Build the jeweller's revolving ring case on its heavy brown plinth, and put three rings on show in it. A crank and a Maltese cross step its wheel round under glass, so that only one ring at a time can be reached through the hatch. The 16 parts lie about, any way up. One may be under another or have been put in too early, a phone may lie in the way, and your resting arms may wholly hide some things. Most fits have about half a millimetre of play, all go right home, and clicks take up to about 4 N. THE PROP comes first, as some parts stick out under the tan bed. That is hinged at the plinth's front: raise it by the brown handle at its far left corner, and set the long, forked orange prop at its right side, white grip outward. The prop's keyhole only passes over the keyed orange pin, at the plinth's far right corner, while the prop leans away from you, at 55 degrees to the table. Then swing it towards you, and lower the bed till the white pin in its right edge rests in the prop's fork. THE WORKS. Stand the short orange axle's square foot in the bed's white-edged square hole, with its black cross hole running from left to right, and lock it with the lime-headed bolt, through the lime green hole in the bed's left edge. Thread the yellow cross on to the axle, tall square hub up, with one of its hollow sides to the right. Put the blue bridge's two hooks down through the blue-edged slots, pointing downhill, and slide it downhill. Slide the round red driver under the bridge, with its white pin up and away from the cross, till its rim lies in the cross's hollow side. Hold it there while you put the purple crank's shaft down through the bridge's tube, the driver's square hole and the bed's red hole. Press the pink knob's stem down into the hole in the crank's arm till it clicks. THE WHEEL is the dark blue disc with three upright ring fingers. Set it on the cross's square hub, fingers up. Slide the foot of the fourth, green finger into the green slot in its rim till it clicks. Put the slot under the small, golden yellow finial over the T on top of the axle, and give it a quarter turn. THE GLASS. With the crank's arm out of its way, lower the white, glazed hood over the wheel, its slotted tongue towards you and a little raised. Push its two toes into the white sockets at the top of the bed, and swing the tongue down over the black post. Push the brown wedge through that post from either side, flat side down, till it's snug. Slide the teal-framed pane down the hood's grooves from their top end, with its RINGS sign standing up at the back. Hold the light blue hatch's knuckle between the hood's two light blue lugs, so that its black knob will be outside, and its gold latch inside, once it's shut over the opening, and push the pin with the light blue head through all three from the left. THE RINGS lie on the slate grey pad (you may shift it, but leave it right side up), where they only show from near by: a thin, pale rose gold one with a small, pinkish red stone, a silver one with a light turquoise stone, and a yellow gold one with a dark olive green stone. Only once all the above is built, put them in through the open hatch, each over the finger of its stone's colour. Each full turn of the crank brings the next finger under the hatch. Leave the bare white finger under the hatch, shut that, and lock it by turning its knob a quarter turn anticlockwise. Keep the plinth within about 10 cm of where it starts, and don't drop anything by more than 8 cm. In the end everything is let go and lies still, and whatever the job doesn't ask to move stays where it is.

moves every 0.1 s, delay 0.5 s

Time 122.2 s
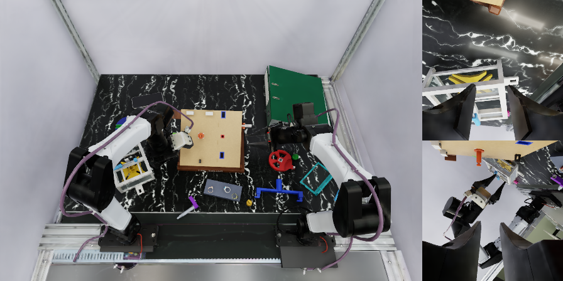C559 R532692363422556526517560422025 L451718355510599499531496405043

L469499478491497516500
L470499479491497516500
L470499479491498515500
L470498479491498515500
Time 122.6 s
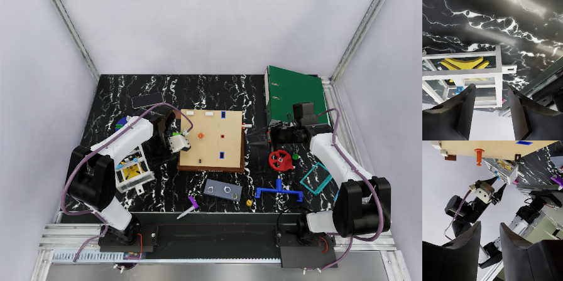C559 R532691363422556526517561422025 L447719353498600497538498407043

L473497481491499514500
L475496483492499512500
L477495484492499511500
L478496485492499510500
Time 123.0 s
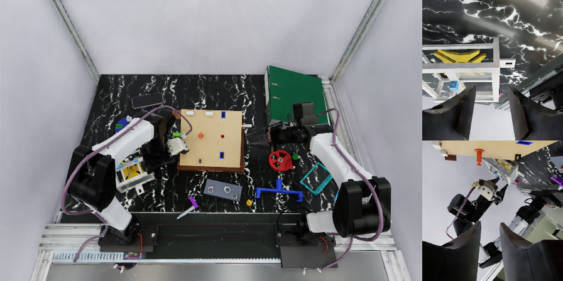C559 R532691363422556526517561422025 L444720351492600495541499409043

L479496485492500510500
L479496485492500510500
L481496485492500509500
L485497487493500507500
